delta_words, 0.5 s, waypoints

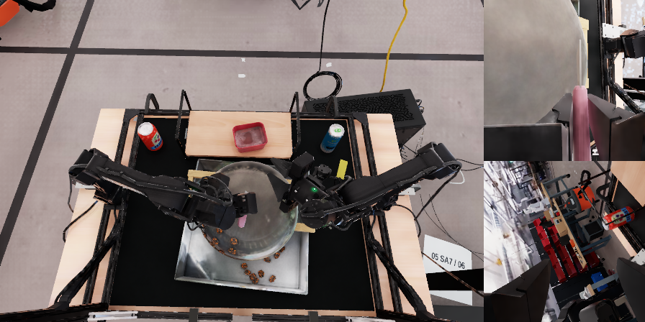R 76 688 285, -66 22 71, -9 92 -37, 50. L 5 772 208, 67 70 24, 73 -68 -7, 10. Camera 1026, -1 91 41, 100 1 0

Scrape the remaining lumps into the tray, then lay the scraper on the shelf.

R left 1 tipaway 0 open 1 L left 78 down 46 near 116 tipaway 2 cw 44 tipleft 24 close 10
